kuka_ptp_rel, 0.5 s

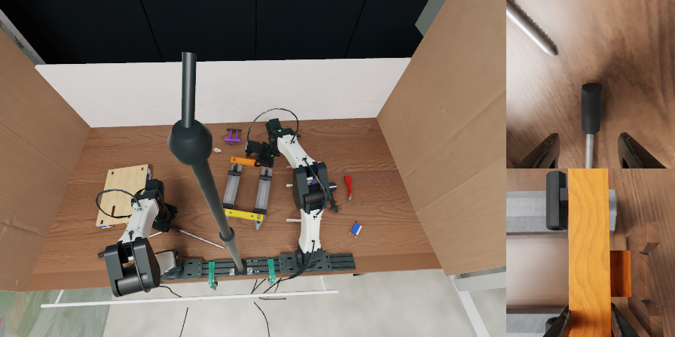R joints 12 116 95 -56 -27 -62, 411 -84 126, 10 48 -87, 98 -22 0, 24. L joints 10 70 39 -58 -1 -58, 170 284 68, 1 2 -100, 93 -38 0, 40. Camera -149 -35 1010, 51 -3 -86, -5 -100 0

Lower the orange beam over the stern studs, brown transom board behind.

R: PTP_REL {A1 0.06, A2 1.13, A3 -1.66, A4 2.01, A5 0.21, A6 -0.12}
R: GRIP(0.0)
L: GRIP(40.4)
